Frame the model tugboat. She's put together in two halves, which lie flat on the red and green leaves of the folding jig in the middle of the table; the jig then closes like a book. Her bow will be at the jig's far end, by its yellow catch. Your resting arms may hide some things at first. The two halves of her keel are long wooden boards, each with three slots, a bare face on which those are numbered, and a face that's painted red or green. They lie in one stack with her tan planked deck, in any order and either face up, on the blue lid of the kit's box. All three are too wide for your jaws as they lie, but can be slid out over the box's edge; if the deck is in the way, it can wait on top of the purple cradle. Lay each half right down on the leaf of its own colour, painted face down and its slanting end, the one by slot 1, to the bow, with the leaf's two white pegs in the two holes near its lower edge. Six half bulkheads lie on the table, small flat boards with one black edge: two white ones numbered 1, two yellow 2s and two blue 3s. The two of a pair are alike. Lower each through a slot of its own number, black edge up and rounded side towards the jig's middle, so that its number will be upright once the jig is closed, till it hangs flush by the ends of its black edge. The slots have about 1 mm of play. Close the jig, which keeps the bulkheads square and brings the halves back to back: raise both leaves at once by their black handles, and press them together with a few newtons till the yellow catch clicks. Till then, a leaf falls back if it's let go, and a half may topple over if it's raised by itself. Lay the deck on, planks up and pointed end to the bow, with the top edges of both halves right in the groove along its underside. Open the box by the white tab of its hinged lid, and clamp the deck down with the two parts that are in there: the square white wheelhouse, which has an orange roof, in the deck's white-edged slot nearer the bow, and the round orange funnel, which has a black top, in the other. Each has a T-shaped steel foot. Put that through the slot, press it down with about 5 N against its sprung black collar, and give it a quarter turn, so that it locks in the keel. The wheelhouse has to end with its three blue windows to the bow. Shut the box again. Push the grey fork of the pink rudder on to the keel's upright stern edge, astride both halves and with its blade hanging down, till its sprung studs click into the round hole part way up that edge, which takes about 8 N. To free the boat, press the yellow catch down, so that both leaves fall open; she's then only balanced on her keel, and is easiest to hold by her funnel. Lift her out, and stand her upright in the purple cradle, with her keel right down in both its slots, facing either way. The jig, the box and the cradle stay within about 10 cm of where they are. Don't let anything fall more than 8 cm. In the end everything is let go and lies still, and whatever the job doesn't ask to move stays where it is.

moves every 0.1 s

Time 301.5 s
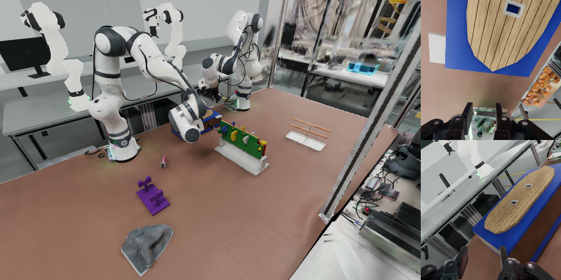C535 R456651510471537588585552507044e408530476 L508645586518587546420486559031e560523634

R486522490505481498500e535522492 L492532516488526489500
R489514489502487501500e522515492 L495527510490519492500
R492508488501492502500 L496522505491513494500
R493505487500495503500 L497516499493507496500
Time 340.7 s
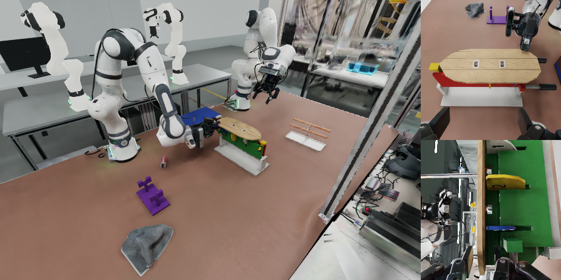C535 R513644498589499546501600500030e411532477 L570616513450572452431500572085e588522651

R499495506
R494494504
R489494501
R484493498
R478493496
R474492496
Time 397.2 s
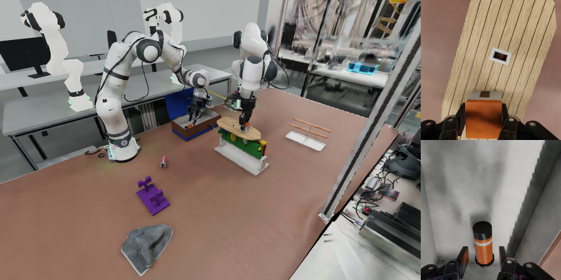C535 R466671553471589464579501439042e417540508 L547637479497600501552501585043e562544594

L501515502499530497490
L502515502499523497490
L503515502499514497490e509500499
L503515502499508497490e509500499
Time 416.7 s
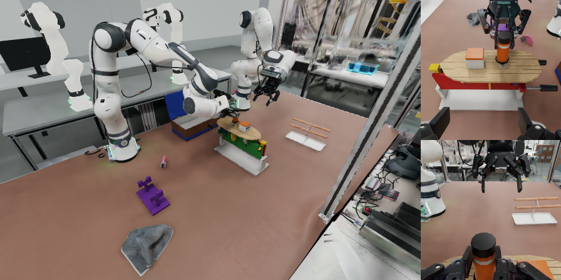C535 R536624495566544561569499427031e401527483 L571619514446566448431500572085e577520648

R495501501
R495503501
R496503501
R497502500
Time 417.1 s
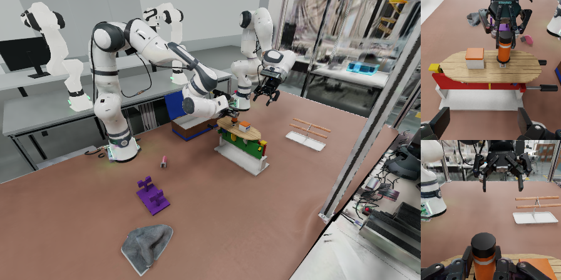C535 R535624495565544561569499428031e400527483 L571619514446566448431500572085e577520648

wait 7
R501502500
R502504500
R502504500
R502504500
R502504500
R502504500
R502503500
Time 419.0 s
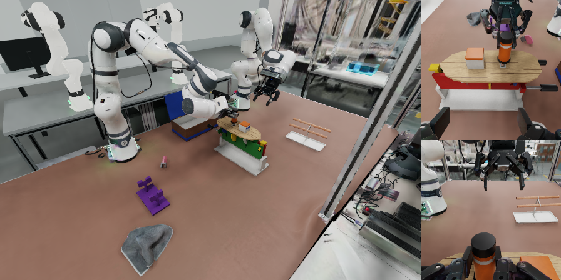C535 R535625495565545561569499428031e400526482 L571619514446566448431500572085e577520648

R503501500
R503500500
R504498500
R504497500
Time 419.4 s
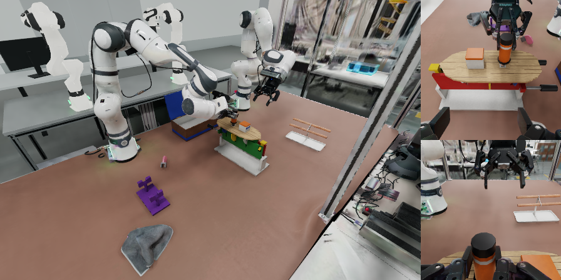C535 R535626495565545562569499428031e401527483 L571619514446566448431500572085e577520648

R504497499
R503498499
R502499500
R502500500
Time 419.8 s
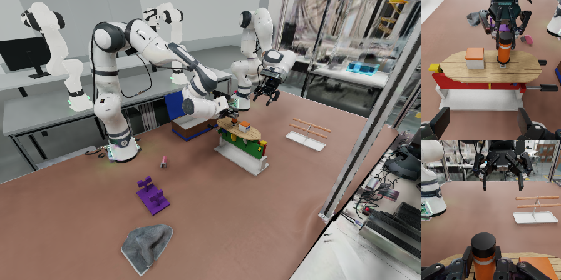C535 R535625495565544562569499428031e401527483 L571619514446566448431500572085e577520648

hold
R501503500
R500505500
R500506500
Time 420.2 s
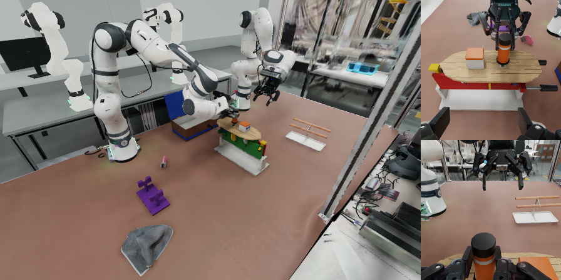C535 R536626495565544562569499428031e402527483 L571619514446566448431500572085e577520648

R499506500
R499506500
R500506500
R499509500
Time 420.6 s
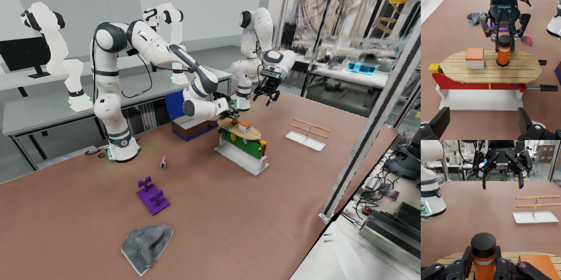C535 R536627495565544562569499428031e402527483 L571619514446566448431500572085e577520648

R499512500
R499512500
R498512500
R498512500
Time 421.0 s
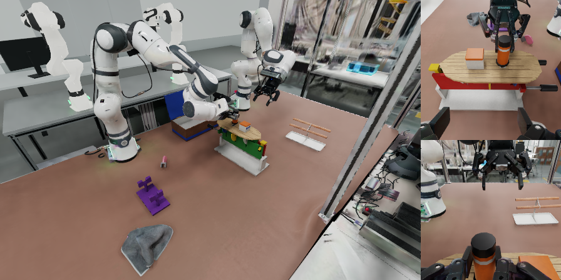C535 R536627495566542562569499428031e403528483 L571619514446566448431500572085e577520648

R498512500
R498512500
R498512500
R498512500
R498512500
R498512500
R498508500
R497505500
R497501500
R497496500
R497493500
R497490500
R497490499
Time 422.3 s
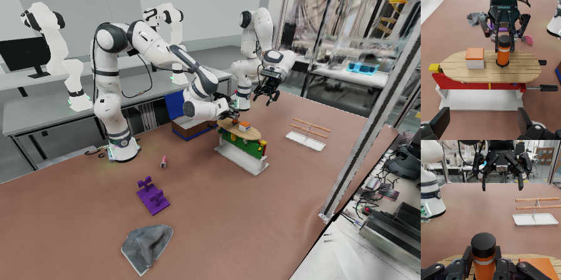C535 R537626495566542562569498428031e403528483 L571619514446566448431500572085e577520648

R496491499498500502490
R495493499498500503490
R494494500498500503490
R493494500499500503490
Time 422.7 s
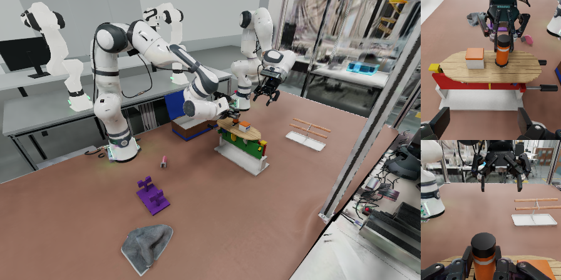C535 R537626495566543562569498427031e403527483 L571619514446566448431500572085e577520648

R493493500499499503490
R494492500
R495492500
R496494501
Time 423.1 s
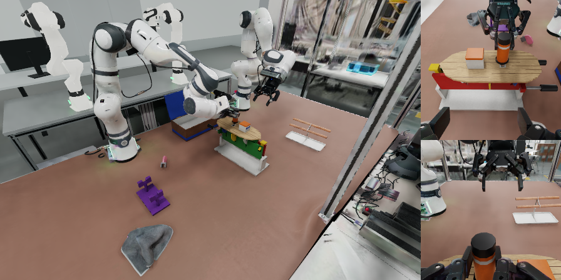C535 R536624494565545562569499428031e402527483 L571619514446566448431500572085e577520648

R496498501
R496502502
R496504502
R496504502
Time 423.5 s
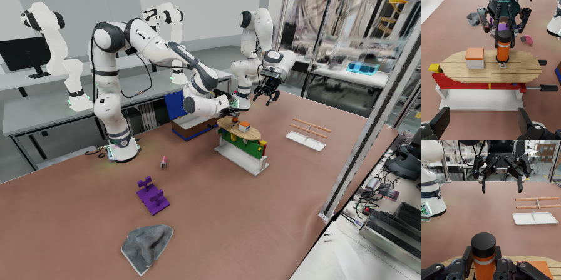C535 R536624495565545562569499428031e401527482 L571619514446566448431500572085e577520648

R497503501
R498501501
hold
hold
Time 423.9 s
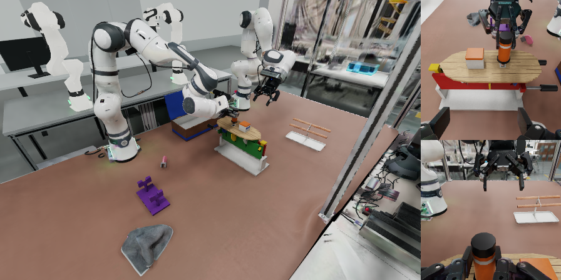C535 R535624495565545562569499428031e401527482 L571619514446566448431500572085e577520648

hold
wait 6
R500503499
R500505498
R500504498
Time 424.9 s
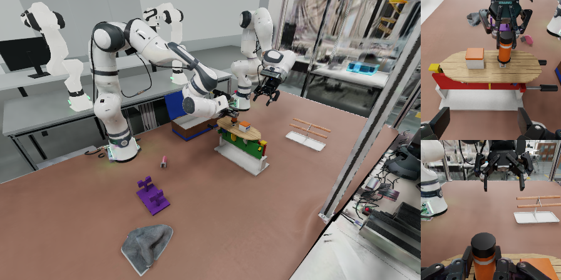C535 R535625495564545562569500428031e400527482 L571619514446566448431500572085e577520648

R501503498
R502502498
R502502498
R502502498
R502502498
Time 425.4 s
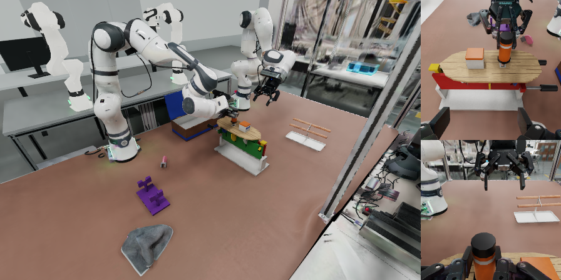C535 R535625495564545562570499428031e401527482 L571619514446566448431500572085e577520648

R502502499
R502502499
R502502500
R502501500
R503501500
R503501500
R503501500
R503501500
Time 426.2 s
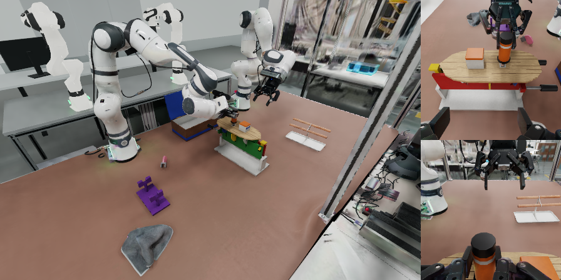C535 R535625495564545562570499428031e401527482 L571619514446566448431500572085e577520648

R503501500
R503500500
R503499499
R503498499
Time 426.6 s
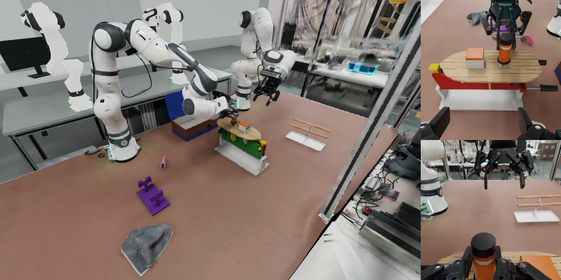C535 R535626495564545562570499428031e401527482 L571619514446566448431500572085e577520648

R503498499
R503498500
R502499500
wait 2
R501503500
R501505500
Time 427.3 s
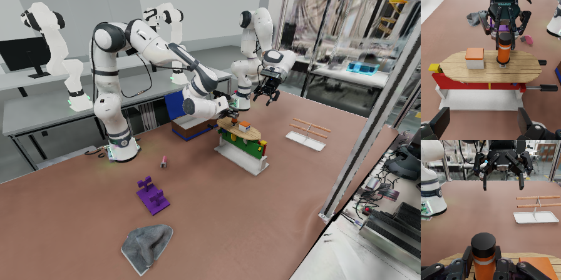C535 R535625495565545562569499428031e401527483 L571619514446566448431500572085e577520648

R500506500
R500506500
R500506500
R500506500
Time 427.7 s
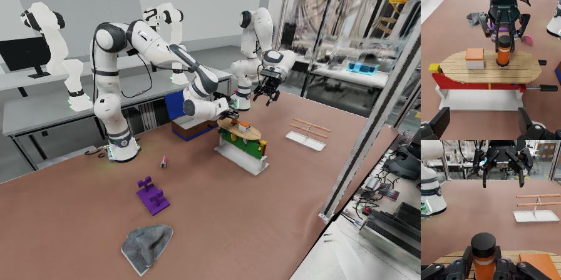C535 R536627495565545562569499428031e402527483 L571619514446566448431500572085e577520648

R500508500
R500511501
R500511501
R500511501
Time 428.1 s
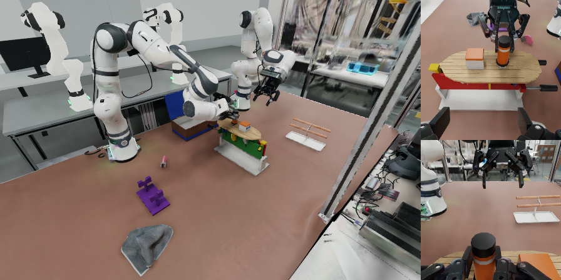C535 R536627495565543562569499428031e403528483 L571619514446566448431500572085e577520648

R499511501
R499511501
R499511501
R499511501
R499511501
R499511501
R499507501
R499503501
R499499501
R499495501
R499492501
R499489501
R498489501
R498489501
R497491501
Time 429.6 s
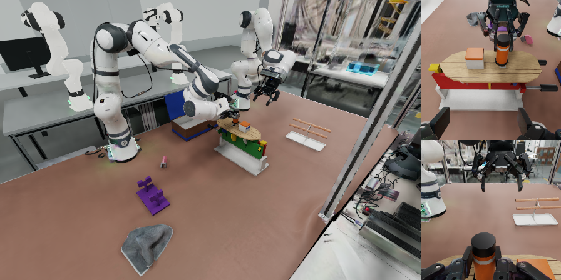C535 R537625494566543562569498428031e403528483 L571619514446566448431500572085e577520648

R494494502
R493496502
R493496502
R493496503
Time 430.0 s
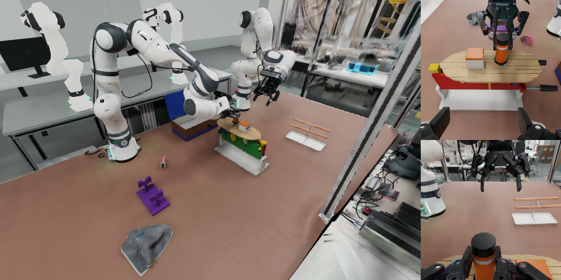C535 R537625494565544562569499428031e402527483 L571619514446566448431500572085e577520648

R494497503
R494500503
R494502502
R495504501
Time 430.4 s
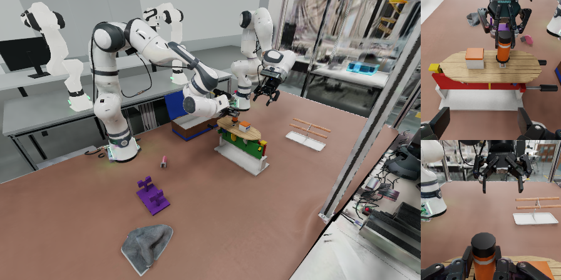C535 R536624495565545562569499428031e401527482 L571619514446566448431500572085e577520648

R497503500
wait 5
R502501500
R503503500
R503503500
R503503500
R503503500
R503503500
R503503500
R503503500
